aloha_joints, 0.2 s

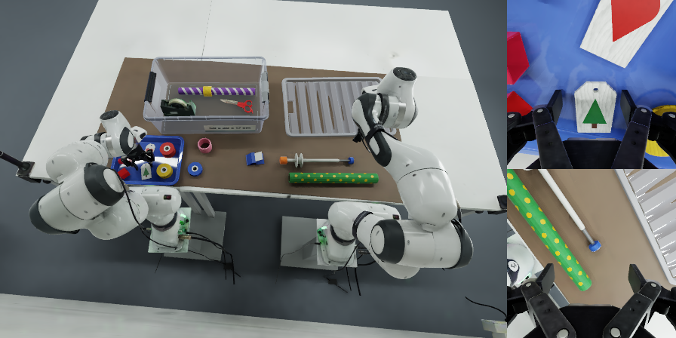R joints -1 -39 -1 -142 0 105 -64, 352 -414 248, -1 1 -100, 89 -45 -1, 88. L joints 1 -29 29 -167 19 128 -3, 225 552 12, -20 -7 -98, 32 -95 0, 67. Camera -240 -4 1171, 39 2 -92, 7 -100 1
[0.019, -0.515, 0.507, -2.919, 0.333, 2.239, -0.051, 0.76, -0.023, -0.679, -0.022, -2.486, 0.001, 1.829, -1.116, 1.00]

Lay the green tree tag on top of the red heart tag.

[0.021, -0.536, 0.502, -2.918, 0.333, 2.216, -0.054, 0.30, -0.023, -0.679, -0.022, -2.486, 0.001, 1.829, -1.116, 1.00]
